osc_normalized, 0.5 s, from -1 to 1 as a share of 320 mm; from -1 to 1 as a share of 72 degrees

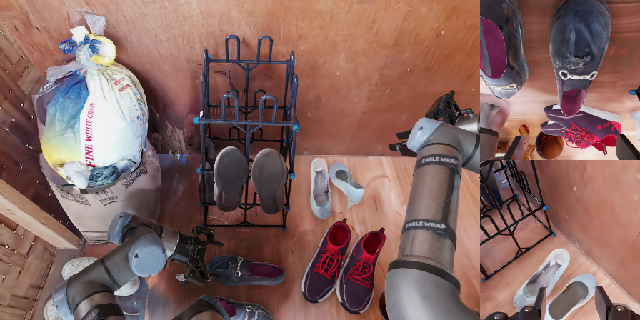R 548 -435 372, 41 49 -77, 77 -64 0, 50. L 254 60 172, -5 -74 -67, 100 -6 0, 88. Camera -3 0 1065, 56 1 -83, 3 -100 0

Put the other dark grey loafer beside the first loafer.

done
